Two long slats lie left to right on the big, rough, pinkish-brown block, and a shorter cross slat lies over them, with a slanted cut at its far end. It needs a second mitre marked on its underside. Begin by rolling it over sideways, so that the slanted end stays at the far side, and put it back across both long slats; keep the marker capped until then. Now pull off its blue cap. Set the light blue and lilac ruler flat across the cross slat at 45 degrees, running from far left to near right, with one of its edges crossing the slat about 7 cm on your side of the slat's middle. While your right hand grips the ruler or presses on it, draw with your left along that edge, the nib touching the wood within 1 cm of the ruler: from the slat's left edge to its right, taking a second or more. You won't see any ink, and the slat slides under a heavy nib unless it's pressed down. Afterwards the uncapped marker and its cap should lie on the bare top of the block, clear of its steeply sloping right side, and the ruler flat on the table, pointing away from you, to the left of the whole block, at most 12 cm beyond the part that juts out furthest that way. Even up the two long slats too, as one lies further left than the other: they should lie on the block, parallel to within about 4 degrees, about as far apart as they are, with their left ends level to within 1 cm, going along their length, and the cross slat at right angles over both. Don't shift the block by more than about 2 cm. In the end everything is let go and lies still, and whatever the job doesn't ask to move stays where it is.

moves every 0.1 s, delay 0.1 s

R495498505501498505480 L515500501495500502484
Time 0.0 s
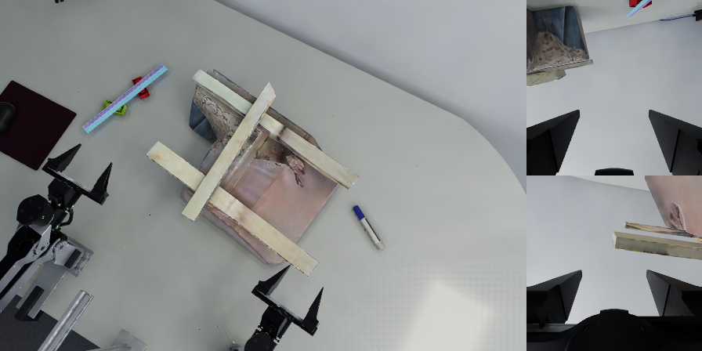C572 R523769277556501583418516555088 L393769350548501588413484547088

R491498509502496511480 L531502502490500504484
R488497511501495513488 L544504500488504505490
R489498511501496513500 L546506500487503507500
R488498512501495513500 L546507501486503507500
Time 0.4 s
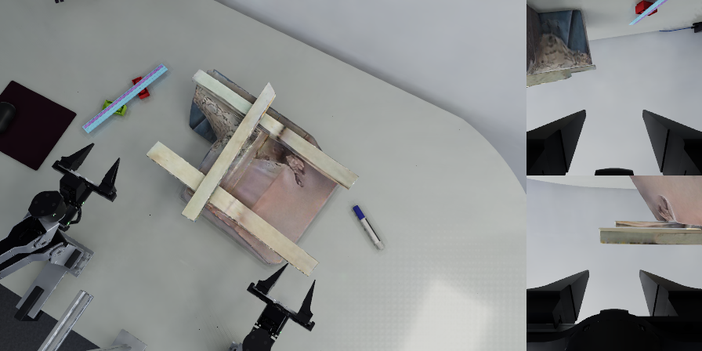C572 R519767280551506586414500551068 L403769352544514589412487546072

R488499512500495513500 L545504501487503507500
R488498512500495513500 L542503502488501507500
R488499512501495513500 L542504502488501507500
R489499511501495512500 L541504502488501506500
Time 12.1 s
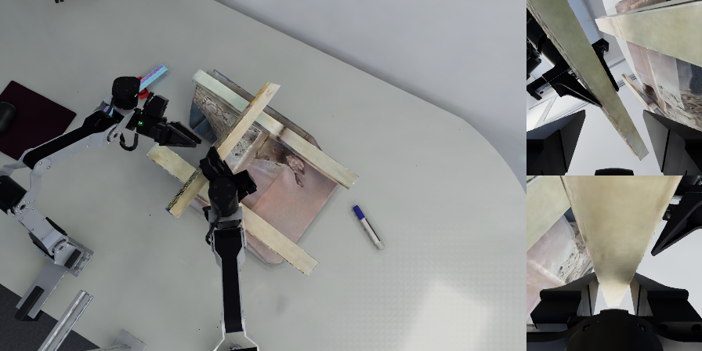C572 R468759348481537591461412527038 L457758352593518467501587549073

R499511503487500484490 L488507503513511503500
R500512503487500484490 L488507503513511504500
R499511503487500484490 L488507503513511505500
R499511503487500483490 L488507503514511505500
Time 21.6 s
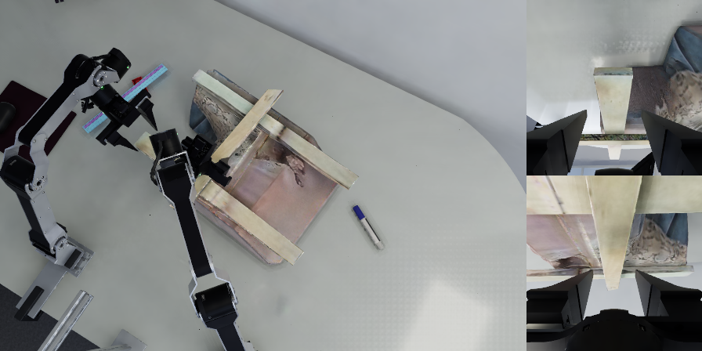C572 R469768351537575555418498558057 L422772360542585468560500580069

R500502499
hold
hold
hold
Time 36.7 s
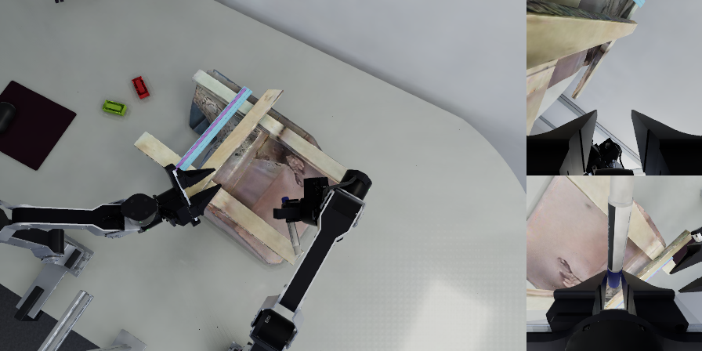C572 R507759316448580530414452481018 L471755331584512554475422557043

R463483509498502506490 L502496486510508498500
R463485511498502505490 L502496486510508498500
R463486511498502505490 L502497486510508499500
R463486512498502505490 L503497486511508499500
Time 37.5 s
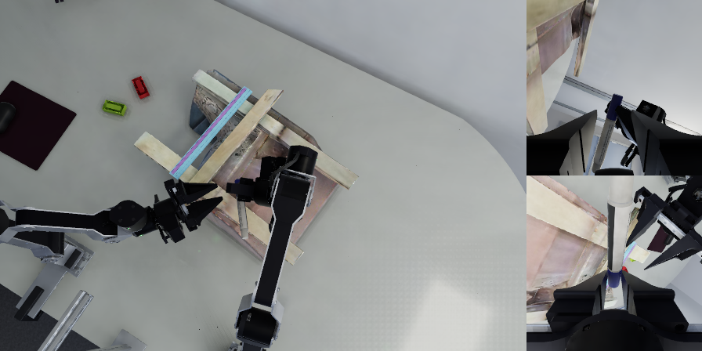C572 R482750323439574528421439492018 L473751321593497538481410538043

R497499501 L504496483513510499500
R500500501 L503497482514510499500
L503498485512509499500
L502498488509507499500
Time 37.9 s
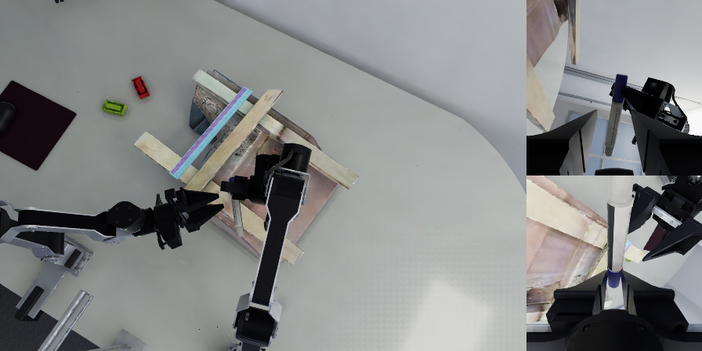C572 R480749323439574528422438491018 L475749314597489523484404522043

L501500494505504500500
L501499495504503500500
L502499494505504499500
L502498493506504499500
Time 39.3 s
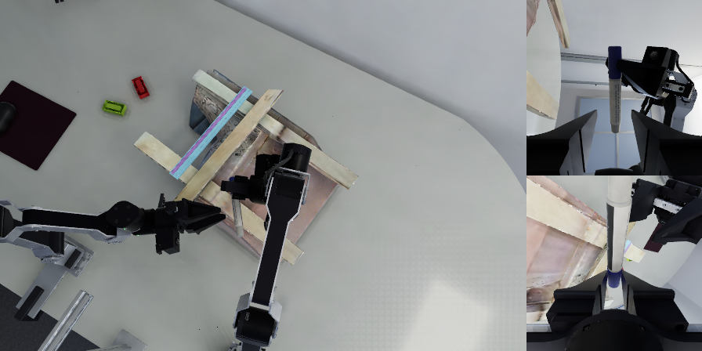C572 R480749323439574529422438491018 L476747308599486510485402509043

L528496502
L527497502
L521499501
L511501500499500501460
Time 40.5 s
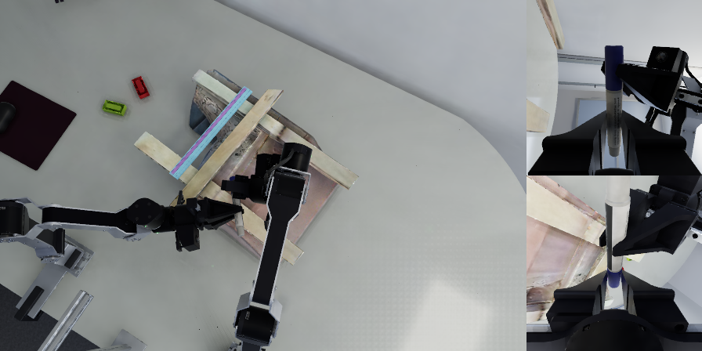C572 R480749324439574529422438492018 L487746310598485512484402509015

R499502512 L502500483
R499501512 L502499479501504500490
R498502513 L503499475501506500490
R498502515 L504499471501507500490
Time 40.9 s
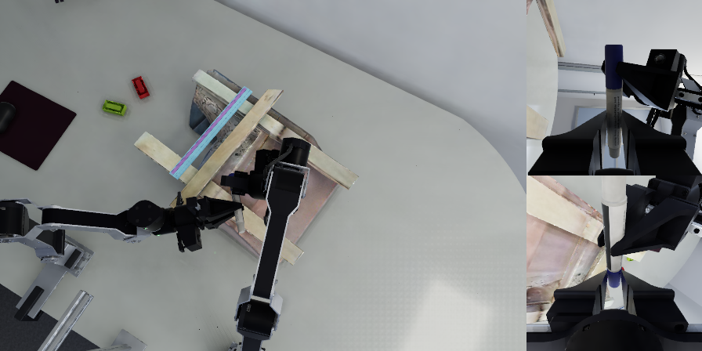C572 R480749326439574527422438493018 L487745312597486518484402509015

R498502516 L504499467501508501490
R498503509 L503500477500506501490
R498501502 L500500495
L500498499
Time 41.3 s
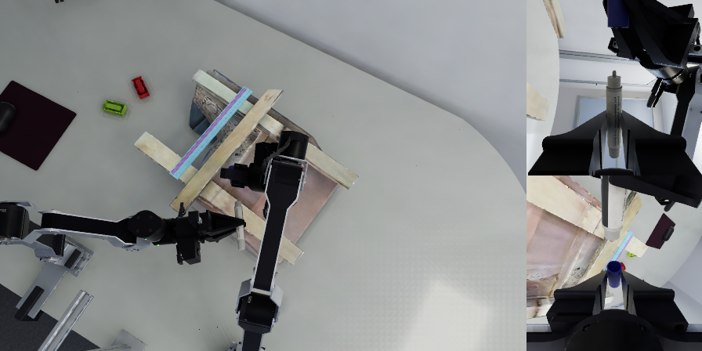C572 R480750330439574529422438492018 L488745303599487510486401509015

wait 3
L493498511492501500490
L486498522484502501490
L480497532481502502490
L479497532481502502490
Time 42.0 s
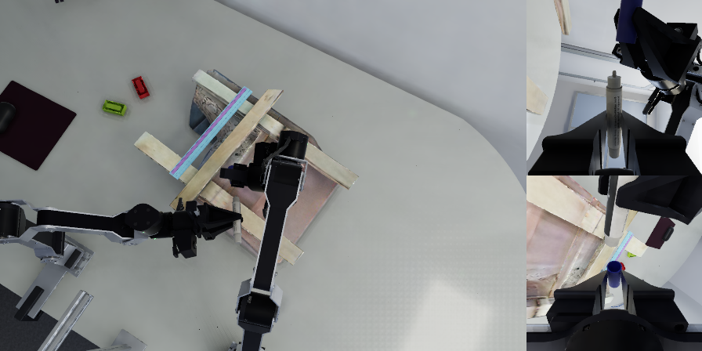C572 R479750331439574529422438492018 L486745306599489507487404524015

L479497534481500502490
R500500497 L479500541480498503490
R499500495 L478501548481496503490
L479497538481500502490
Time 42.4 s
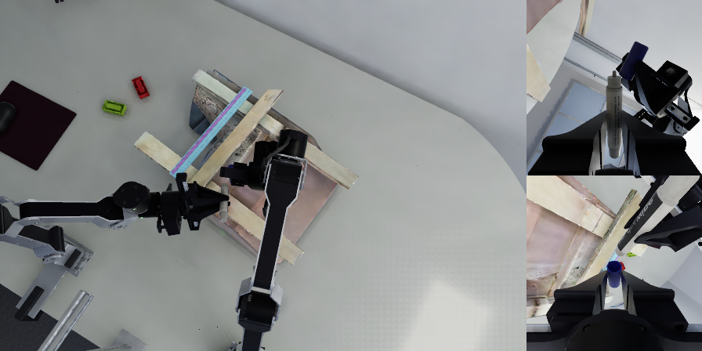C572 R479750331439573529422438492018 L478746317600494505492415551015

L479496531481502502490
L480497532480501502490
R504509502503501492490 L480497533480501502490
R507519503504502484490 L480498532481501502490
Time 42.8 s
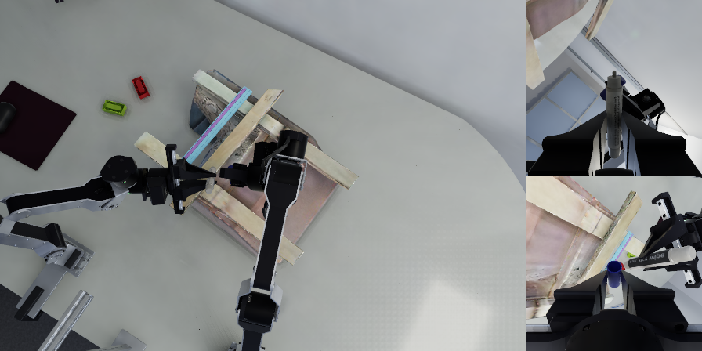C572 R480751331440574529421440492018 L471745328600497503496433574015

R506524502505502481490 L480498532481501502490
R505524501505501482490 L480497532481502502490
R506524500505501482490 L480497533481502502490
R506525500505502482490 L481497534481501502490
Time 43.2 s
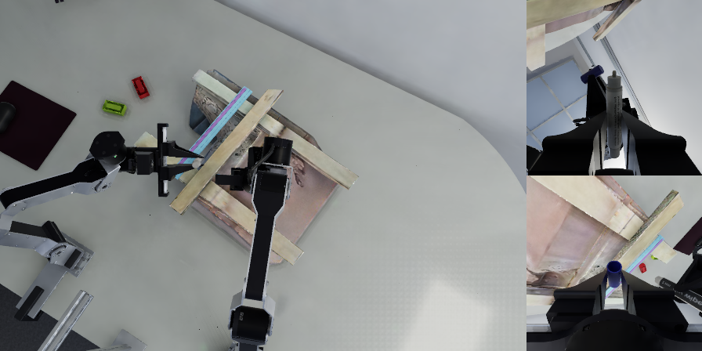C572 R483761332464586537407465490018 L462744340600500497503459591015

R505525500505502482490 L481499533480501502490
R505525500505501482490 L481500533480501503490
R506525500505501482490 L481500533480501503490
R505525500505502482490 L481499533480502502490
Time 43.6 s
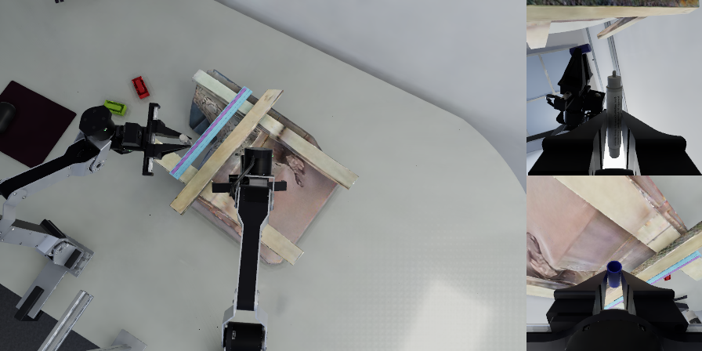C572 R487770333488588545401491492018 L455743351600502493507487599015

R502524500503501489490 L481499533480502502490
R499523499501499497490 L481500534481501502490
R501522500 L481499533481501502490
R501521500 L481499533480502502490
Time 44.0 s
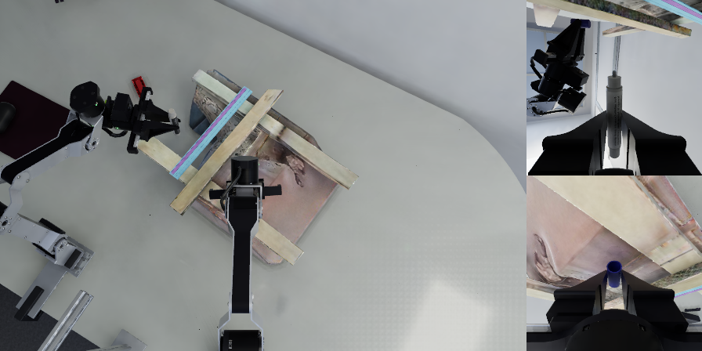C572 R486778333496588548400500492018 L448743360599501489511512599015

R502513500500501500520 L489500522489501502490
R502507500500501500520 L496500511
R501502501500500500516
hold
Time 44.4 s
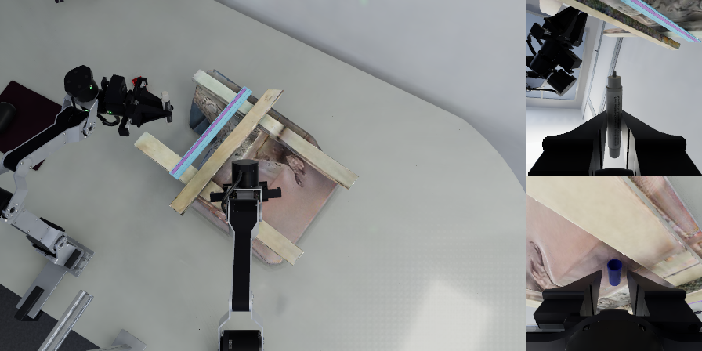C572 R486782333496588548400500492035 L444743367599502488511526596015

hold
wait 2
R500485501
R498471501
R498472502
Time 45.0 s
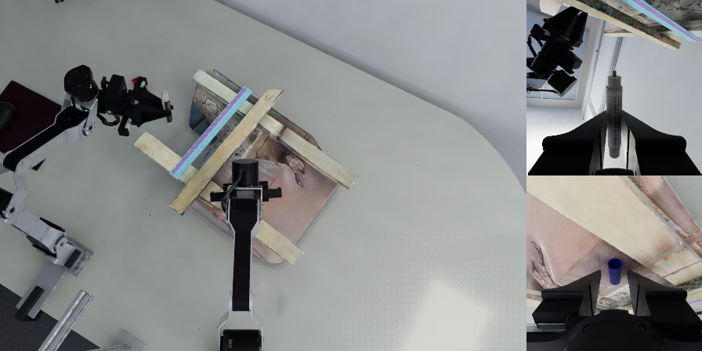C572 R487780333496588547400500492035 L444743367599502488511526596015

R486478507504505499514
R474482508506511498514
R472487506505507498508
R470488508505507498500
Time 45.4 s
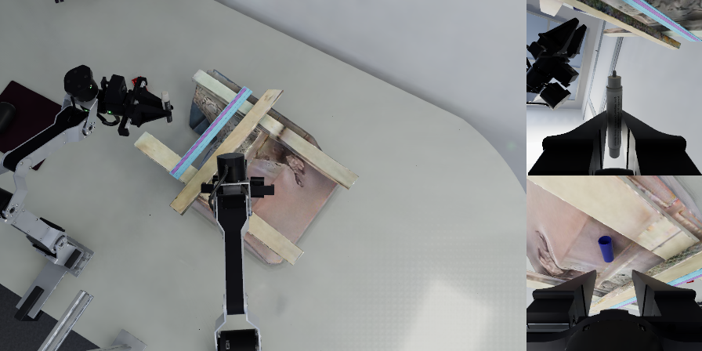C572 R480771335502586551400502502049 L444743367599502488511526596015

R470489510506511498500
R467491510506508498500
R465493509505508498500
R465492511506511498500
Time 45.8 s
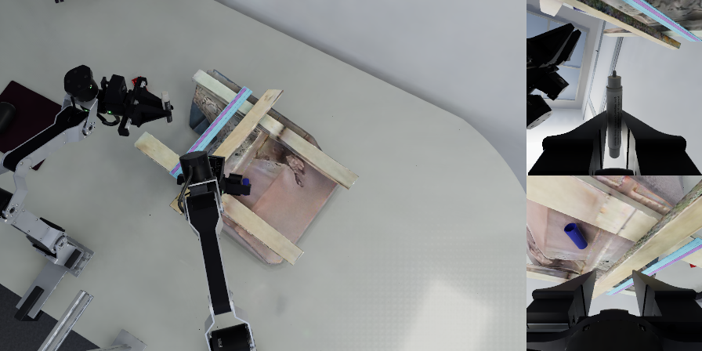C572 R471767338512581557402502517049 L444743367599502488511526596015

R468493509505508498500
R466494509504508498500
R466493510505511498500
R469493510505509498500
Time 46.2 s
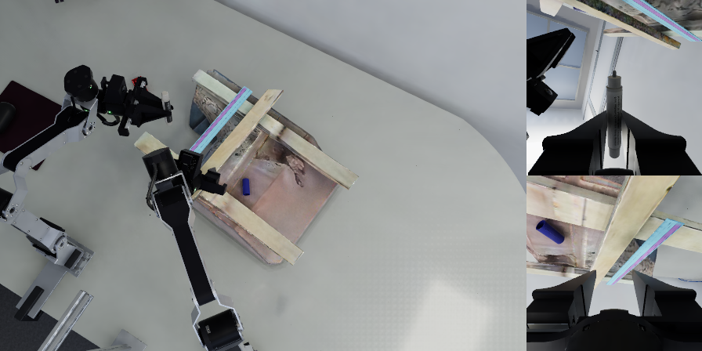C572 R459763342525576561407502536049 L444743367599502488511526596015

R471504512505509498500
R477511514505512497500
R483513511503508497500
R488516508502505498500
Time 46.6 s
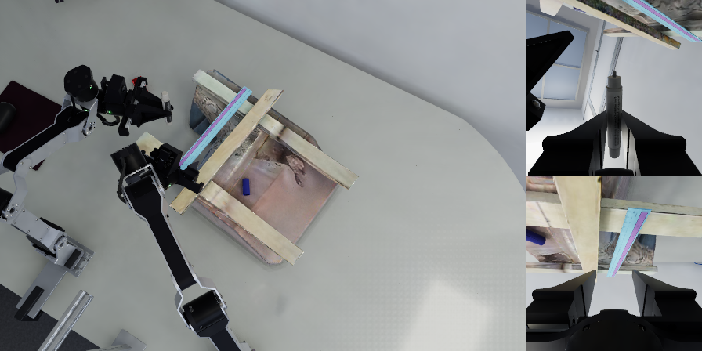C572 R451765346535571562413501549049 L444743367599502488511526596015

R495515507502505499500
R498513506502505499500
R497512506502504499500
R497511505502503499500
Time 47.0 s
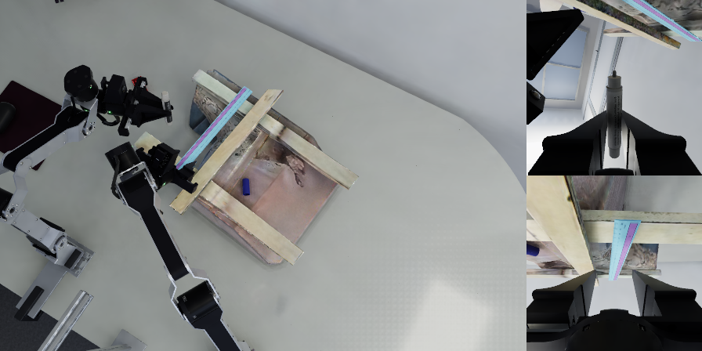C572 R450770348540569561416501555049 L444743367599502488511526596015

R496509504502502499500
R497508503501502499500
R497508503501502499500
R497508504501503499500
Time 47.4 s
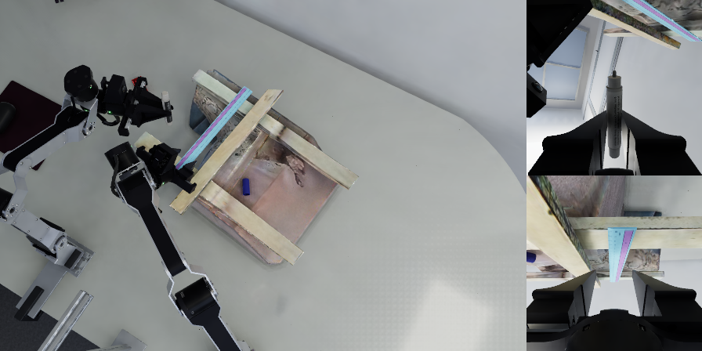C572 R450772349543567561418500558049 L444743367599502488511526596015

R497505502
R497503501
R498501499
R498500499
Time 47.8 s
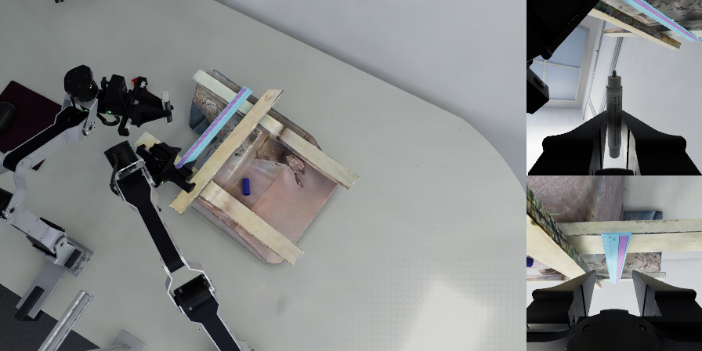C572 R450773350544566560420499559049 L444743367599502488511526596015

R498500499
R498500499
R498501499
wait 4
R504506507
R509512513
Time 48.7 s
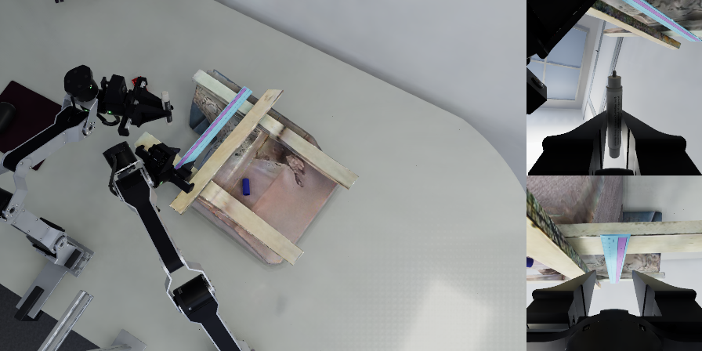C572 R449774350544566560419500559049 L444743367599502488511526596015

R511517517
R515517519
R510512512500500501464
R504506505500500501464
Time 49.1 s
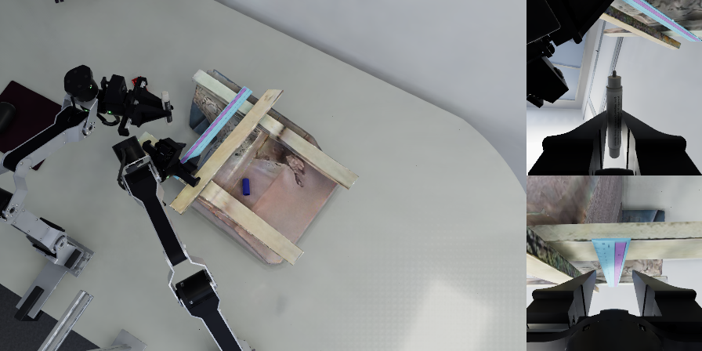C572 R453779356545566561419500559037 L444743367599502488511526596015

R501501501500500501477
R501500501500500501486
R500499501500500501486
R500499501500500501486
R501485498500499501490
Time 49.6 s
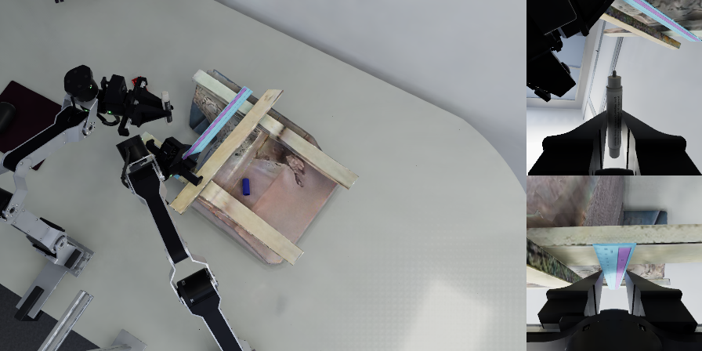C572 R453780356544566561419500559028 L444743367599502488511526596015

R502470495500498500490
R505473486501490500490
R507479479502483501490
R513490469501482501490
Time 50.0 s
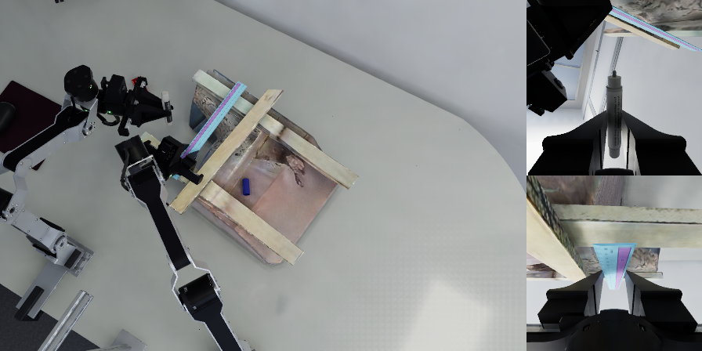C572 R453773354538567564414500550028 L444743367599502488511526596015

R516496467500483500490
R515497466501482500490
R514496467501482500490
R515495467501482501490
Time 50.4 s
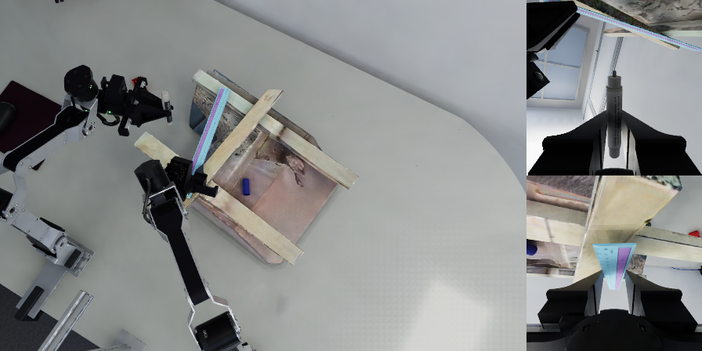C572 R457772341516567573402501521028 L444743367599502488511526596015

R515495467501482501490
R515495469501484501490
R513496472501486501490
R510496480502490500490
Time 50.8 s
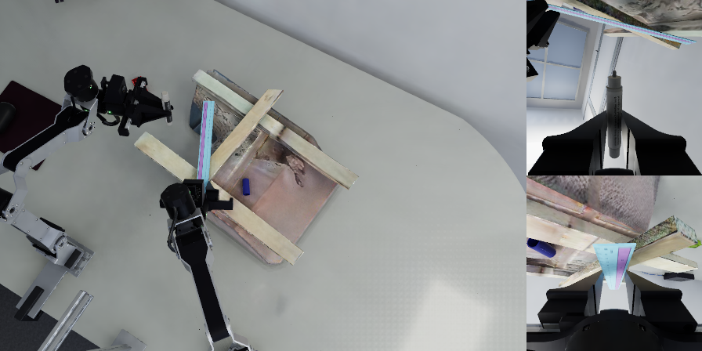C572 R461771331499567574400500499028 L444743367599502488511526596015

R508500485502492500490
R506503488501493500490
R507505489500495500490
R505502494501497500490
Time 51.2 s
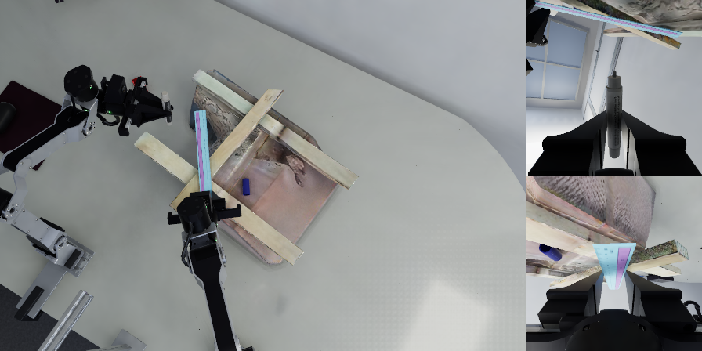C572 R463772325490567574401500486028 L444743367599502488511526596015

R503503498
R502505500
R501507500
R501507500
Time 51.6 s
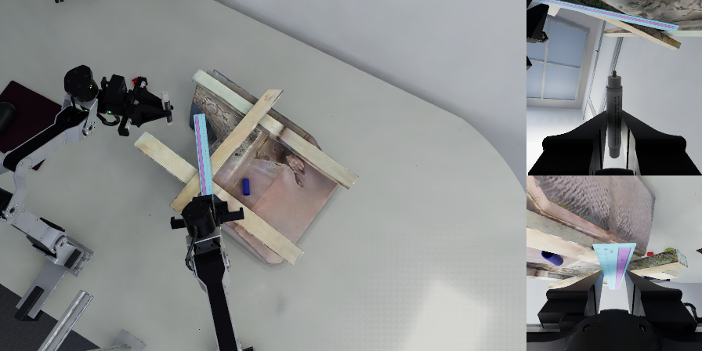C572 R464774324488566574401500484028 L444743367599502488511526596015

R501507500
R501505500
R501502500
R501502500
